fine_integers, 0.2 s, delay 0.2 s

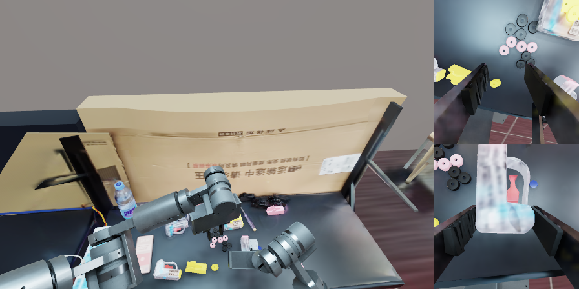R 389 -119 56, 43 0 -90, 0 -100 0, 55. L 452 5 100, 0 0 -100, 39 -92 0, 40. Base. Camera 57 1 806, 80 0 -61, 0 -100 1
38884,-11891,5634,30623,-28,6936,5538,45233,507,10033,30776,6242,30,4008,0,0,0

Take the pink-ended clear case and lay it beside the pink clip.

37139,-19022,5088,29479,-4956,6833,5234,45231,525,10008,30778,6236,30,3909,-1,-1,-3
